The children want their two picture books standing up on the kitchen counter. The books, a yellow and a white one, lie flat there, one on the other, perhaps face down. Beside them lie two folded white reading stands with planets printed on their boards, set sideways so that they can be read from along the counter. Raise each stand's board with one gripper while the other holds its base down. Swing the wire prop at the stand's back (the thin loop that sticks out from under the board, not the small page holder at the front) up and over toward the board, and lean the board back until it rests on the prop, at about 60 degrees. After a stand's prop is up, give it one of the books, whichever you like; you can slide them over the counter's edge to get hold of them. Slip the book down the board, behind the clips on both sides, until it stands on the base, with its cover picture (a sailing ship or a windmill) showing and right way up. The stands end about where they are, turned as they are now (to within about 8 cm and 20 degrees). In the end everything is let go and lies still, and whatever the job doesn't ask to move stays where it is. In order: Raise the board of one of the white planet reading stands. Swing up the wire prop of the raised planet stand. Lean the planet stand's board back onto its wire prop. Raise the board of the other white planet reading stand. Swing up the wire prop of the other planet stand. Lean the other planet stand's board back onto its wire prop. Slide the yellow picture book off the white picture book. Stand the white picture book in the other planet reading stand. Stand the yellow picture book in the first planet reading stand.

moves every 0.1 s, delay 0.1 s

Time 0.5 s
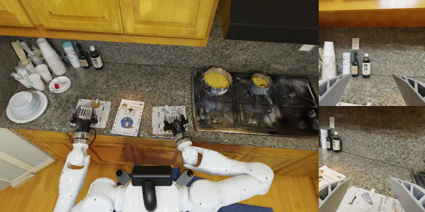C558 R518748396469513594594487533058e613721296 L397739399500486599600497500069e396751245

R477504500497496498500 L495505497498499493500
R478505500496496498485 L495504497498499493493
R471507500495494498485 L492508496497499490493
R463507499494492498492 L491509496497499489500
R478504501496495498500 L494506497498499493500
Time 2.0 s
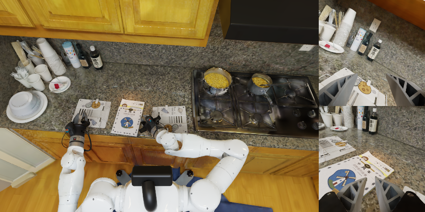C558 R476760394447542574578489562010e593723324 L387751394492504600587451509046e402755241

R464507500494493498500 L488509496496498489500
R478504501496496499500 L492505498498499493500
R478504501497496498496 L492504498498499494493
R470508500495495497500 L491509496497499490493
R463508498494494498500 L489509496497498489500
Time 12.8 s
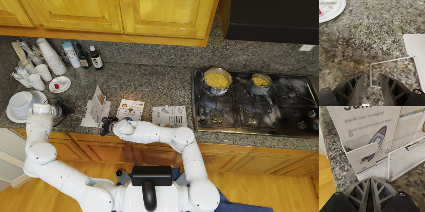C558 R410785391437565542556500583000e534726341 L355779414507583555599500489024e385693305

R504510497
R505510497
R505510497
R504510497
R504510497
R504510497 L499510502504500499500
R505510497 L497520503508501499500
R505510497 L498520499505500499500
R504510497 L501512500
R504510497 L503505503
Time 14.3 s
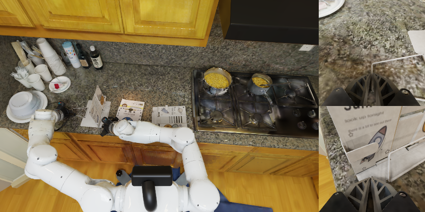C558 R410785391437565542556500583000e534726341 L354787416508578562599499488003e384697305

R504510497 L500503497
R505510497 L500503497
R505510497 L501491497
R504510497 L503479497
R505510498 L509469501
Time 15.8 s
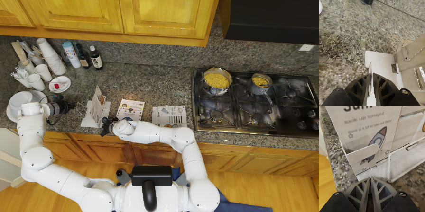C558 R410785391437565542556500583000e534726341 L374763413540570559590458489004e383693302

R505510498 L532502498498500481498
R505510498 L530506498498500482497
R505510498 L529510498498500482498
R505510498 L527514498498500483498
R505510498 L525518498498500485498
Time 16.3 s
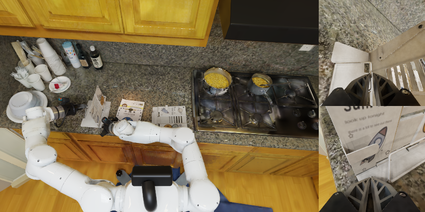C558 R410785391437565542556500583000e534726341 L390764412562553558570429490004e383699305

R505510498 L522522498499500491498
R505510498 L519524498500500496497
R505510498 L509515499500500499514e502499504
R505510498 L500506500499500501513e503496504
R505510498 L497501500500500502509
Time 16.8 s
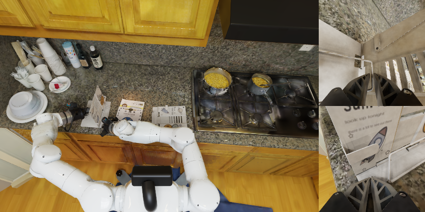C558 R410785391437565542556500583000e534726341 L400773411569545557560420491011e384703308

R505510498 L499496503
R505510498 L499496503
R505510498 L499496503
R505510498 L490487502501499501500
R505510498 L481479501502499501500
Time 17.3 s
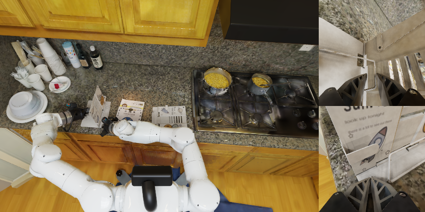C558 R410785391437565542556500583000e534726341 L399773411568546557561421491016e384703306

R505510498 L482468496507495505509
R505510498 L488463489510492509508
R505510498 L503454485512493507512
R505510498 L509451486513494508508
R505510498 L512452487514494508510
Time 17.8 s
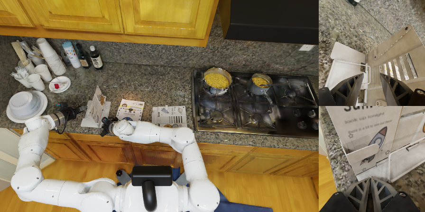C558 R410785391437565542556500583000e534726341 L389759406553548570573432491029e377706282

R505510498 L513448489515494508507
R505510498 L517453486515494509506
R505510498 L522461483514493510500
R505510498 L522476485509495507500
R505510498 L518484490506498504500e504500481
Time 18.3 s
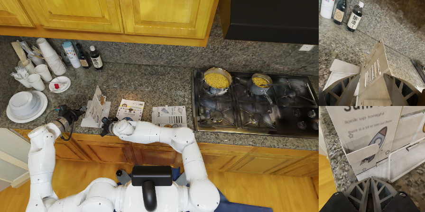C558 R410785391437565542556500583000e534726341 L395740398536539585584447489039e381735262

R505510498 L511492494504499503500e499491484
R505510498 L508497494502499503500
R505510498 L506496495502499502500
R505510498 L506495496502499502500
R505510498 L506496496502498502500e500494490
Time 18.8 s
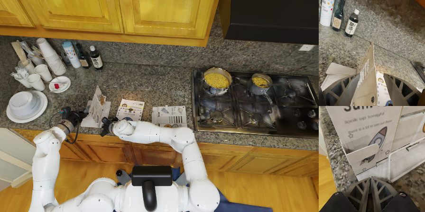C558 R410785391437565542556500583000e534726341 L400737395532535588587452488039e383736255

R505510498 L507496496502499502500e500492489
R505510498 L505498497
R505510498 L502498499
R505510498
R505510498
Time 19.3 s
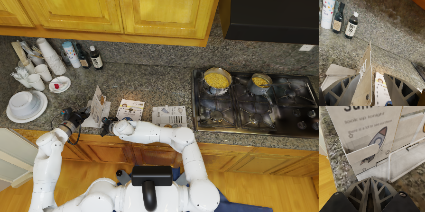C558 R410785391437565542556500583000e534726341 L402736394530534589588454488039e383735253

R505510498
R505510498
R505510498
R505510498
R505510498
R505510498
R505510498
R505510498
R505510498
R505510498
R505510498 L499511504
R505510498 L499522508
R505510498 L490525507499499499500
R505510498 L481519505
R505510498 L474512504
R505510498 L469512503
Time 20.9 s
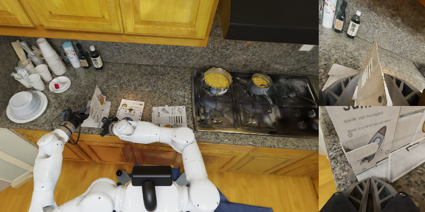C558 R410785391437565542556500583000e534726341 L397742397530532590588454488040e383734253

R505510498 L468514502
R505510498 L469515501
R505510498 L475514500
R505510498 L479513500
R505510498 L485511501
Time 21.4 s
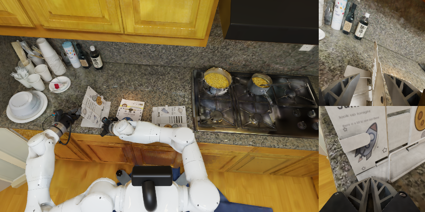C558 R410785391437565542556500583000e534726341 L384746398529533590588454488041e381732255

R505510498 L487511501
R505510498 L493507500
R505510498 L494507499
R505510498 L502502491
R505510498 L509497482
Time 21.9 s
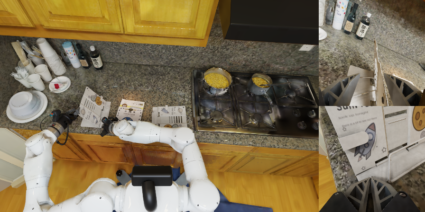C558 R410785391437565542556500583000e534726341 L381747398530533590588454488041e381731254

R507500497 L508496472
R509490497 L504495467e512503472
R509482498 L499498465500501501500e512499470
R517479499498504504514 L510506472499504504488
R528482498495507507507 L521514479498506505488
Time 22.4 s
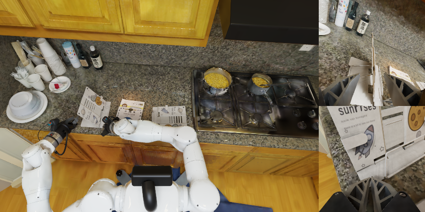C558 R414781390438567541556501583001e538725341 L384747383529535589589455488038e387734243

R533487497495507508500 L527517483497508505494
R532486496496507509500 L529514488498509506491e501489491
R534490495495508508500 L533511493499510506491e498487495
R535490496494508508500 L536512495498510506495
R534490496495508509507 L536510497499510506492
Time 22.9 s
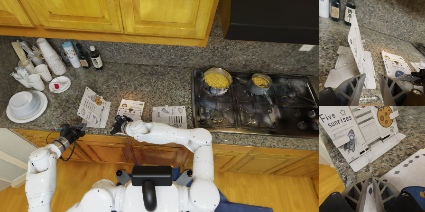C558 R431776388435562544566517573005e557729340 L398754377538541583590464476021e388731238

R535491496495509509507 L538509498499511506492
R535492495495508508505 L538509499499512505500
R534492496495508508506 L538508501499512505495
R535493496495508509505 L537508501499511506495
R534493495495508509500 L537507501499510506500
